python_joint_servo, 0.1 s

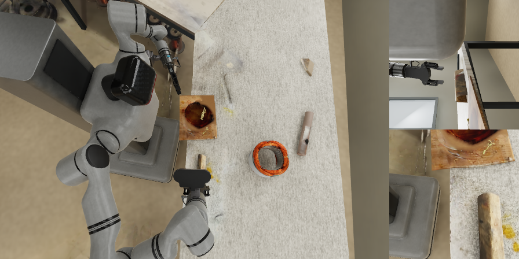R joints 38 56 -96 -96 -77 -101 122, 283 -241 93, -3 28 -96, 100 10 0, 50. L joints 27 -97 102 51 42 102 49, 131 179 4, 49 -87 0, 0 0 -100, 34. Camera 276 -242 859, -4 27 -96, 99 16 0
right.servo_j([0.671, 0.972, -1.668, -1.672, -1.352, -1.771, 2.135])
right.gripper.move(0.050)
left.servo_j([0.468, -1.696, 1.777, 0.897, 0.733, 1.772, 0.857])
left.gripper.move(0.034)

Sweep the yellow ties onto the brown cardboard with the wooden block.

right.servo_j([0.602, 0.966, -1.613, -1.631, -1.299, -1.770, 2.065])
left.servo_j([0.453, -1.679, 1.771, 0.845, 0.727, 1.814, 0.875])
left.gripper.move(0.035)
